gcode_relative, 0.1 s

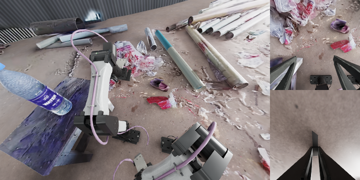R -170 -9 13, 2 -1 -100, 75 -67 2, 13. L 275 220 304, 45 1 -89, 1 -100 -1, 90. Camera -93 -7 707, 56 24 -80, 24 -96 -12

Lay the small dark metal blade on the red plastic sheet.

T1 G91 G1 X0.2 Y0.0 Z12.1 A0.0 B0.0 C0.4 S7.7
